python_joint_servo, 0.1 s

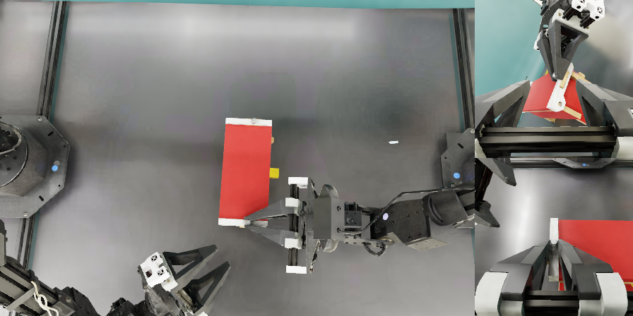R joints 23 15 45 32 -50 -16, -105 -1 106, 2 97 -24, 100 -2 0, 7. L joints -51 32 23 -88 -89 90, -173 57 126, 59 -80 0, -47 -35 -81, 49. Camera -173 14 812, 25 2 -97, 3 -100 -1
right.servo_j([0.402, 0.263, 0.786, 0.556, -0.865, -0.281])
right.gripper.move(0.007)
left.servo_j([-0.895, 0.552, 0.402, -1.528, -1.550, 1.565])
left.gripper.move(0.049)

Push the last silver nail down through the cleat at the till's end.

right.servo_j([0.402, 0.264, 0.786, 0.554, -0.866, -0.280])
right.gripper.move(0.000)
left.gripper.move(0.050)
